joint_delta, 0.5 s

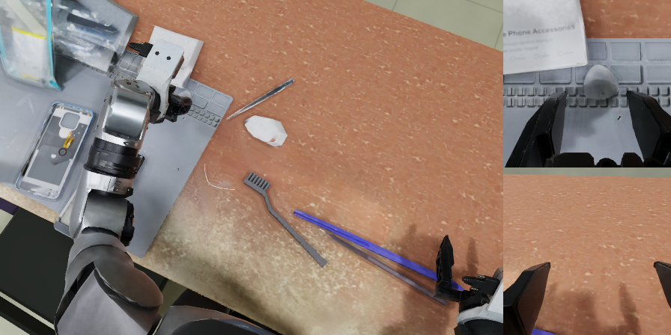R joints 1 -9 -23 -23 5 36 37, 297 -205 89, 90 27 -35, 27 -96 -4, 81. L joints -27 38 16 9 -3 74 -31, 310 314 30, 53 1 -85, 3 -100 1, 46. Camera 65 27 731, 27 15 -95, 49 -87 0

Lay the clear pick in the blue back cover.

L489489500498503498507501
